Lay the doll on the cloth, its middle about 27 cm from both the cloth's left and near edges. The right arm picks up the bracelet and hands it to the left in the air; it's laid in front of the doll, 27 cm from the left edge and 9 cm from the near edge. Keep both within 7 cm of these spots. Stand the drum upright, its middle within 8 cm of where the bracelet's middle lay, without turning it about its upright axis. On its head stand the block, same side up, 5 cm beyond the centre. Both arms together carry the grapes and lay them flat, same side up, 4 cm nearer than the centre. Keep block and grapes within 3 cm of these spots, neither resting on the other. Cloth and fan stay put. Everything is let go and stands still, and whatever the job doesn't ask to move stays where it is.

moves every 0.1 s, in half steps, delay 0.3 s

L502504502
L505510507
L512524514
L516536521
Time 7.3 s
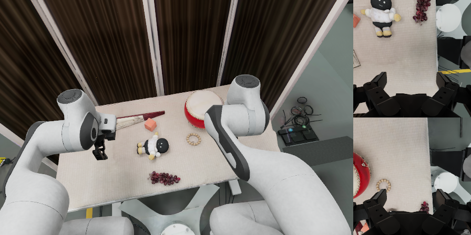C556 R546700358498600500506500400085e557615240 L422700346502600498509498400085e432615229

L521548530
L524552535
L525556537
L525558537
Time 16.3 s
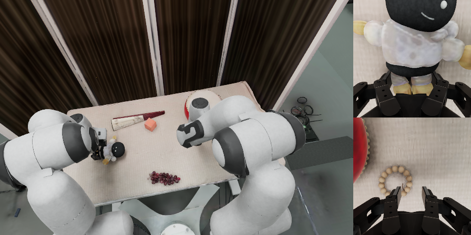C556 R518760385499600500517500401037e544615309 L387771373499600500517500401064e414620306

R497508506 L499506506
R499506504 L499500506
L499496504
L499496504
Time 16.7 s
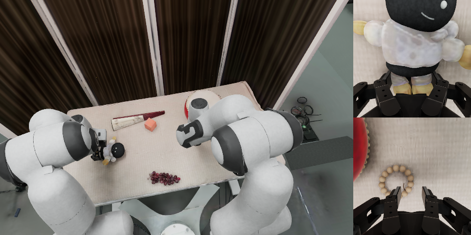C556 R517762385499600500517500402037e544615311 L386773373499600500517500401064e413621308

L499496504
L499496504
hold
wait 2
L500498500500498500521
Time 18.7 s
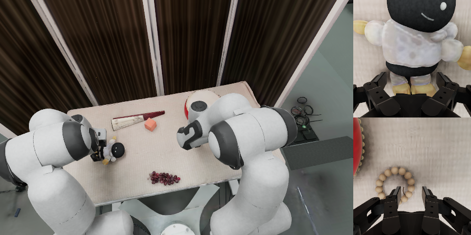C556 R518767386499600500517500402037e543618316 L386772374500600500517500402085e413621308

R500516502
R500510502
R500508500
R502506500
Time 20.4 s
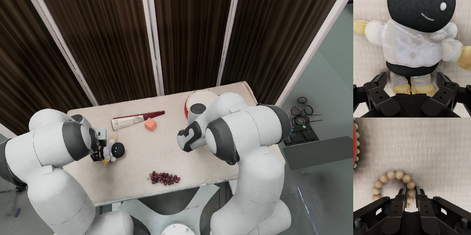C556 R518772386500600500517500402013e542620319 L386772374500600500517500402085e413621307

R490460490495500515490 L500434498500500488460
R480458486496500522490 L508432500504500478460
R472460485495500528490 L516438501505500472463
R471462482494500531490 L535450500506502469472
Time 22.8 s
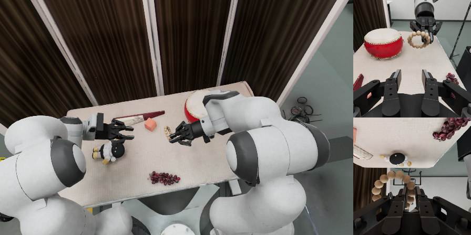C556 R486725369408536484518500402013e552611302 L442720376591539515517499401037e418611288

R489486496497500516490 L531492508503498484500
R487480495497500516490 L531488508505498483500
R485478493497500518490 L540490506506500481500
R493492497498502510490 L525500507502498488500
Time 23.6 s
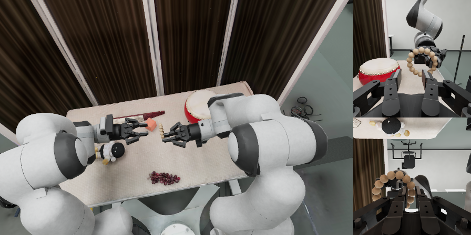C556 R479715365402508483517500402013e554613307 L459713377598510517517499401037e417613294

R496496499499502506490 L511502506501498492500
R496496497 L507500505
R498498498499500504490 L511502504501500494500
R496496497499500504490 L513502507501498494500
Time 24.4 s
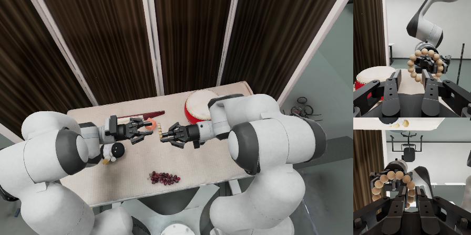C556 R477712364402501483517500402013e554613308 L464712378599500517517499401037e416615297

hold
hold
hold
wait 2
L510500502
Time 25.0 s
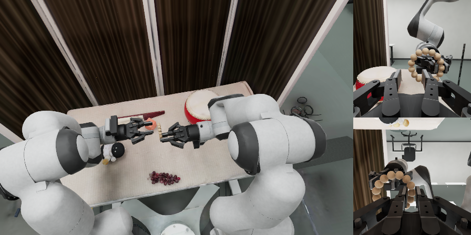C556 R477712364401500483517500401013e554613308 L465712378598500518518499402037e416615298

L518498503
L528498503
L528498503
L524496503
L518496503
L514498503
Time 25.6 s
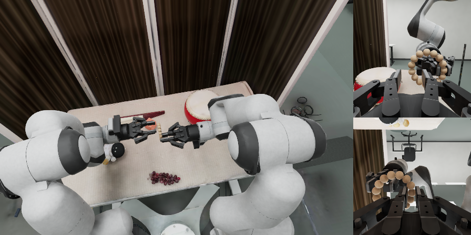C556 R477712364401501483517500401013e554613308 L468712379598500517517499402037e417615298

L512498502
L514498503
L516498503
L512498502
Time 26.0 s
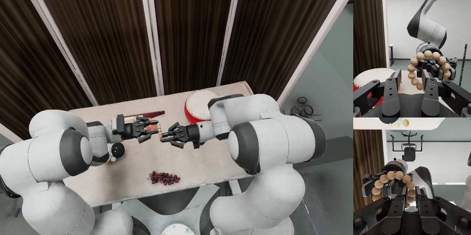C556 R477712364401501483517500401013e554613308 L472712379598500518518500402037e419615298

L504498501500500500463
L498498500500500500463
L498498500500500500466
L500498498500502500474
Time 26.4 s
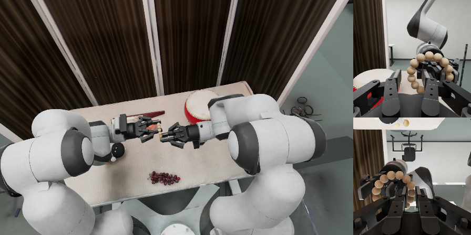C556 R477712364401501483517500401013e554613308 L475712380598500518518499402036e419615298

L500498500500500502483
L500500500502500502485
L500500500502500500485
L500502500502500500485
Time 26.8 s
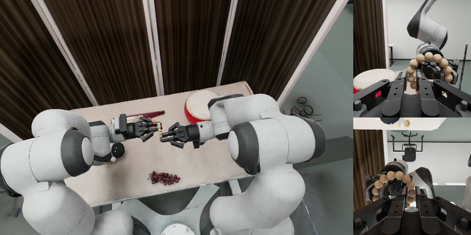C556 R477713364401501483517501401013e554614308 L474712380598500518517499402015e419615298

hold
R500500500500500502521
R500500500500500502521
R500500500500500502521
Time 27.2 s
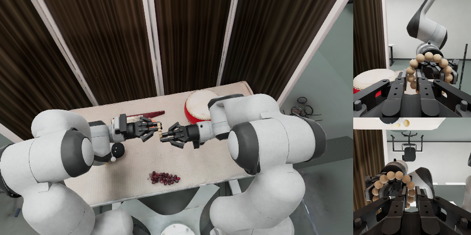C556 R477713364401501483517500401013e554614308 L474711380598500517517500402015e419615298

R502500502502500498513 L500500500496500499487
R502502502 L500496500498500500488
L500496500500500500488
hold
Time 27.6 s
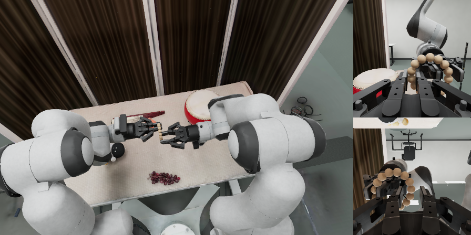C556 R477712364401499483517499402032e554614309 L474712380598501518518500402013e419615298

hold
hold
hold
hold
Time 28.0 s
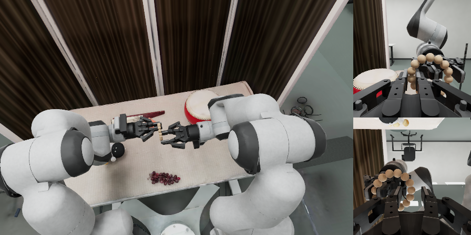C556 R477712364401500483517500401034e554614308 L474712380598501518518500402013e419615298

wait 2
R506500501 L496500499
R512500502 L492500499
R525502507 L483502495500500502490
R535500511500498498500 L475506491499502504490
R548504525501498492540 L466512485498502510490
R553506532502498488540 L461518482497502514490
R553510541503498482540 L457526478496500522490
R551512544504498480539 L458532474495500526490
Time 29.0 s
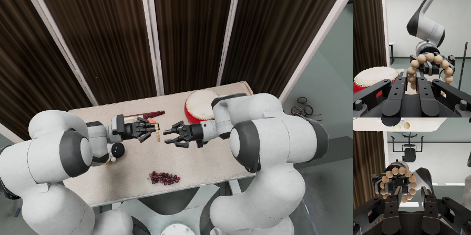C556 R481713365401501483517500401034e555614309 L471712379598502518518500402013e419615297

R550514548504498478531 L459536472494500529490
R552512549504498478523 L459534472494500529490
R554514547504498478515 L456536473494500529490
R552514549504496478507 L457536471494502529490
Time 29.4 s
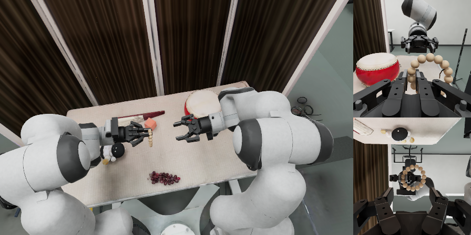C556 R493716375403515483517501402066e558614309 L462718374597519517518500402013e420612292

R552514549502496478500 L457538471494502529490
R552516549502498478500 L459536472494500529490
R554514549504498478500 L459536472494500529490
R552514547504498478500 L459536472494500529490
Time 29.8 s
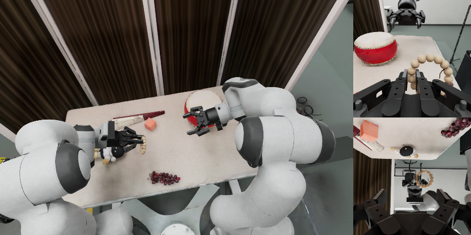C556 R504718385407531482519501402085e559615310 L453726369590540516517500402013e422610285

R552514549504498478500 L456536473494500529490
R552514549504498478500 L457536471494500529490
R552514549504498478500 L457536469494502529490
R551514551504498478500 L457536471494502529490
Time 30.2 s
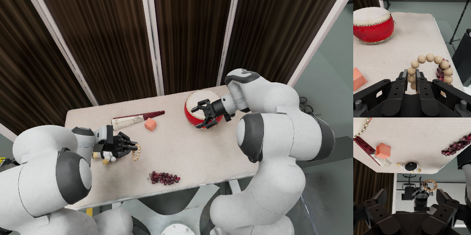C556 R515721395413546483520502402085e561616313 L444733363580558514518500402013e425608279

R552514549502498478500 L458536474494500529490
R552514549502498478500 L458536474494500529490
R551514551504498478500 L457536471494502529490
R551514551504498478500 L456534473494502529490
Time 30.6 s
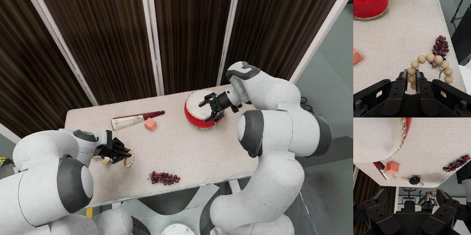C556 R525725405421559484521502402085e562619317 L435741357566574512518500402013e427608276

R554514549504498478500 L454536473494500529490
R554514549502498478500 L456534473496500530490
R554514549502498478500 L457536471494500529490
R553514551504498476500 L456534473494500529490
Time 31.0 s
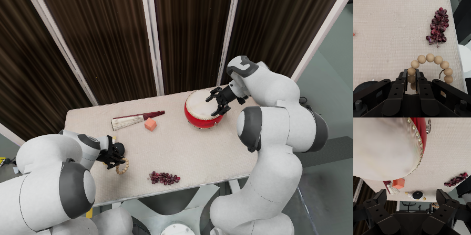C556 R536728415431571486522502403085e564622322 L425748352549587508518500402013e428608274

R553512551504498476500 L456536473494502531490
R554512549504498478500 L454538475494502531490
R554514549504500478500 L456540473494500529490
R554514549504500478500 L458536476495500528490
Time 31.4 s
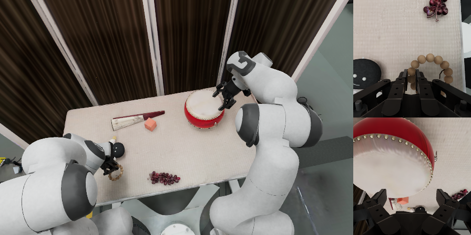C556 R547731426444582487524501403085e564626327 L416755346529595506518500402013e429608274

R531506528501500486500 L474522485497500518490
R526504525500500490500 L483520493498502512490
R532506524502498488500 L484520497498502510490
R537508531503498486500 L483528493498500512490
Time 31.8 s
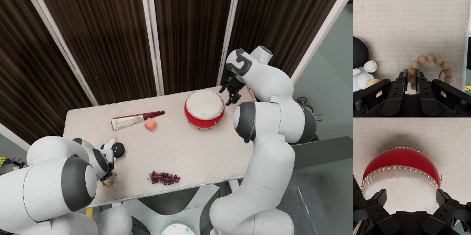C556 R557733435457590490525501403085e564631332 L408762341510599502518500402013e427608279

R521504520501500492500 L489520494499500508490
R515502515499500494500 L494512499
R518502512501500492500 L496510499500500502490
R520502514501500492500 L496514499
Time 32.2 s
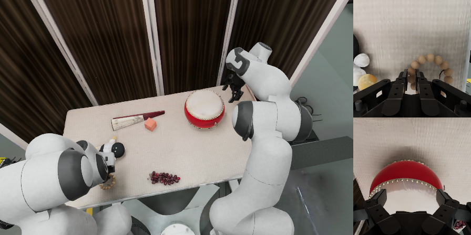C556 R562735440464593491526501403085e565634335 L405766339503600501518500402013e424609283

R512504510 L496514499499502504490
R514502511499500496500 L496510501
R513500509 L498506502
R511500508499500496500 L500508502
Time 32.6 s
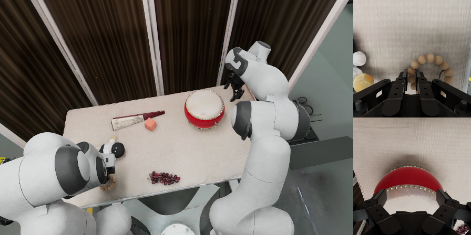C556 R565736443467594492526501403085e564635337 L404768338501600500518500402013e422610285

R511500508501500494500 L500512502
R511500506 L500510502
R506500503 L499506504
R504498499 L501500504
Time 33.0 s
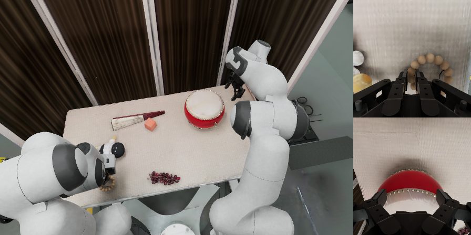C556 R567736445470595492526500404085e564637338 L404770338500600500518500402013e420610286

R504498499
hold
hold
hold
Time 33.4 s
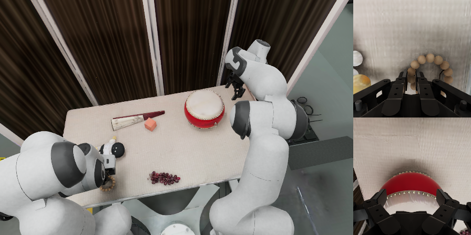C556 R568736445471595492526500404085e564637338 L403771338500600500517500402013e419611288

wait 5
L500502500500500500520
L500502500500500500520
L500500500500500500520
L500500502500500500512
hold
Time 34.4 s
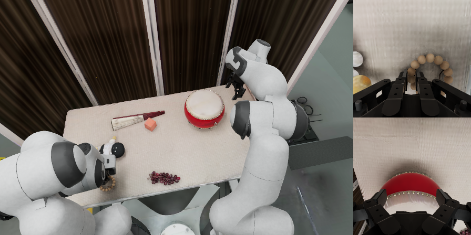C556 R568736445471595492526500403085e564637338 L404771338500600500517500401016e419611288

hold
hold
hold
L500494498
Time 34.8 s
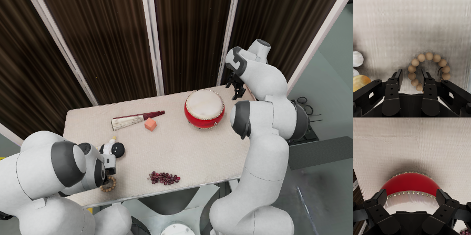C556 R568736445471595492526500403085e564637338 L403771339500600500517500401032e419611288

R500502500 L500488500
L502470500
R500504502 L504456501
R500506502500500502500 L509440504501500496540
R500508502 L513434509501498494540
R500508502 L519434516501498492540
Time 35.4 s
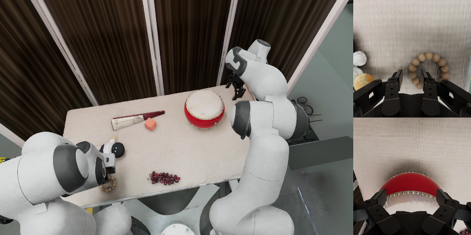C556 R568736445471595492526500403085e564637338 L404769339500600500517500402032e421610286

R499508504500500502500 L519436518501500494540
R497510504499500504500 L526452523501500492534
R499512504 L532462526501500492525
R500512502501500504500 L540484534502500490517
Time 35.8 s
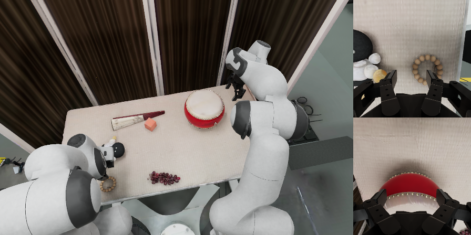C556 R568737445471595491526499403085e565638339 L407755342503600501518500402056e432607270

R499510504 L545494541501498492509
R498514502499500504500 L550506546501498492500
R498518502499500504500 L552510549501498492500
R499518504499500506500 L551510551503498493500
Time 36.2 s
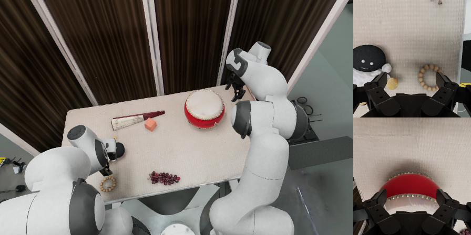C556 R568739445469595491526500403085e565639340 L414748348509600502519500402084e434607265

R501516504 L550510548503498493500
R499518504499500506500 L552510549501498492500
R495520503499500506500 L550510548501498492500
R497520504499500506500 L549510550501498492500
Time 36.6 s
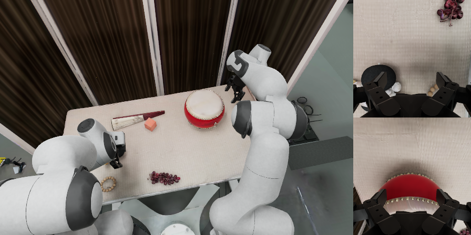C556 R568742445466594491526499403085e566640341 L424750357514599503520500402085e432608274

R500520502499500506500 L549510550503498493500
R500518502499500506500 L552510549503500493500
R499520504499498506500 L549510550503498493500
R499520504501498506500 L550510548501498492500
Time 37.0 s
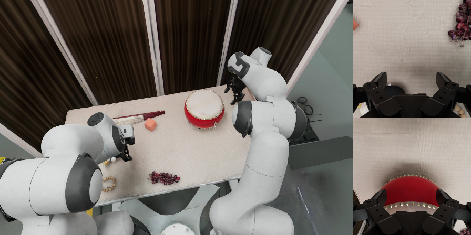C556 R568746445463592490525499403085e567643342 L435752367520598504521500402085e430609283

R497520504 L549510550501498492500
R498520502499500506500 L549508550501498492500
R497520504 L551508551503498493500
R497520504499500506500 L552510549503498493500
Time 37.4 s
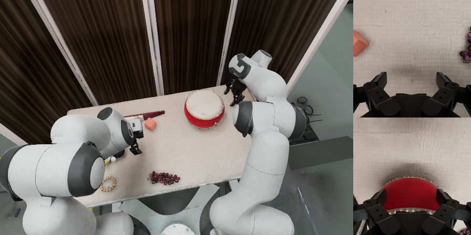C556 R567750445460591489526500403085e569646344 L446754377525597506522500402085e429612292

R499520504499500506500 L550510548501498492500
R499518504499500506500 L549510550501500492500
R499520504499500506500 L549508552501500492500
R497518504 L551510551501498492500
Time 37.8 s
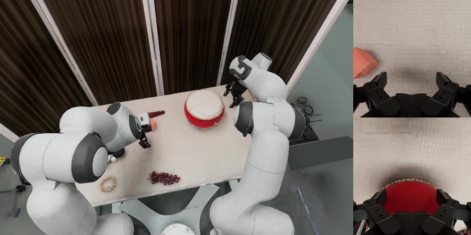C556 R567754445458590488526499403085e570648345 L455756385529595507523501403085e428615300

R498518502499500506500 L549510550503498493500
R499516504 L549508550503498493500
R500516502501500506500 L550508548501498492500
R500514502 L551508551501498492500
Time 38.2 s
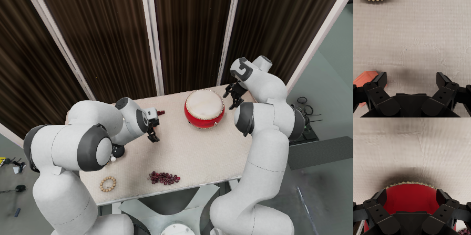C556 R567758445455588487526499403085e571651346 L467758397535593508523500403085e428621310

R498514502499500504500 L551510551501498492500
R499514504 L549510550503500493500
R497512504499500504500 L549508550503500493500
R500510502 L549508552501498492500
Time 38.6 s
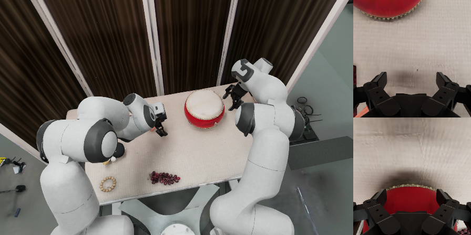C556 R567760445452587487525500403085e573654347 L478760406540591510524500403085e429627318

R500508502 L548508550501498494500
R499506504 L529504532
R497504504 L524504525501500496500
R500504502500500502500 L522502525
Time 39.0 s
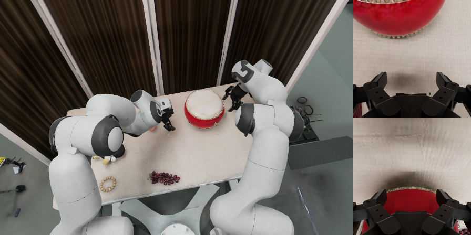C556 R567762445451586486525499403085e573655348 L487762415545589512525500403085e431633324

R500506502 L529504532501500494500
R500506502 L520504522
R499504504 L512502514
L510498514500498498500
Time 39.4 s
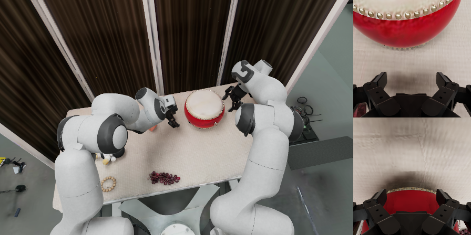C556 R567763445450586486525499403085e573656348 L494763422548587512525500403085e433638329

L513500515
R500504502 L512502514
R500504502 L510502512
L506500509502500498500
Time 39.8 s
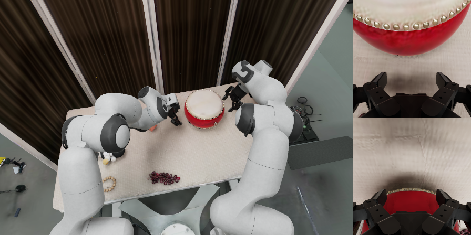C556 R567763445450586486525499403085e573657348 L497764425549586513526499403085e434641331

L506500509
L506500511
L506498509
L503498505
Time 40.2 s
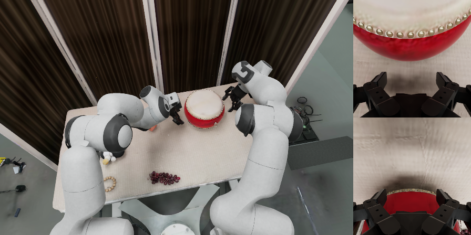C556 R567764445450585486525499403085e573657348 L499764426549586513526500403085e435643332

hold
L496500501
hold
hold
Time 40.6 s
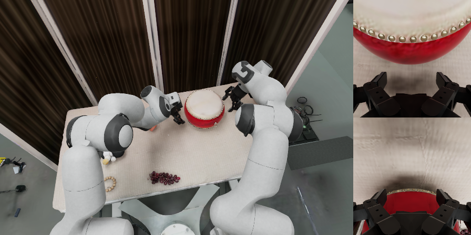C556 R567764445450585486525499403085e573657349 L500764427550586514526500403085e435644332

hold
R496502499 L504498503
R492502499502500502500 L507498503
R488502498 L511498504
R486500497 L515500507
R484498497 L515502507
R482498497 L517502509
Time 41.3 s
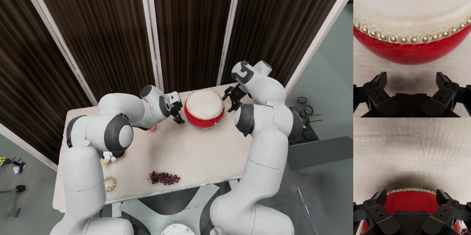C556 R566764445449585486526500403085e573657349 L501764428550586514526500403085e435644332

R481500494 L517504507
R481498494 L519502508
R483498495 L517502505
R485498495 L515502505
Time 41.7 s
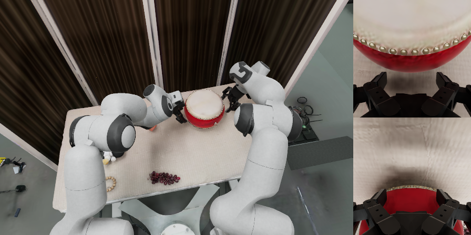C556 R562764444449585487526500403085e572656348 L504764429550586514526500403085e437645333

R484498497 L514500503
R484498497 L514500503
R484490497 L514494503
R484484497 L514486503
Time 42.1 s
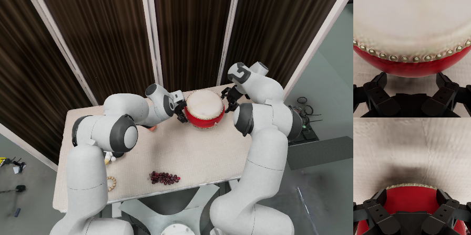C556 R561765444449585487525501403085e571655348 L506764430549586514526500403085e439646333

R484466497 L514468503
R485450495 L514450501
R485432495 L515430499
R485426493 L515424499
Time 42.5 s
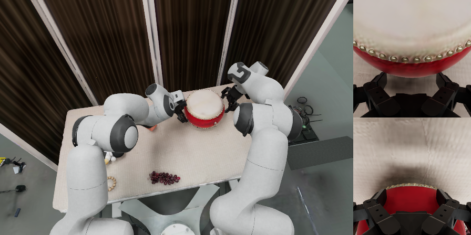C556 R561763444450586488525501403085e571653347 L506763430549586513526500403085e439645333

R483428491 L513426496
R482430488 L511428494
R476444475 L506442481
R472454466 L501452472
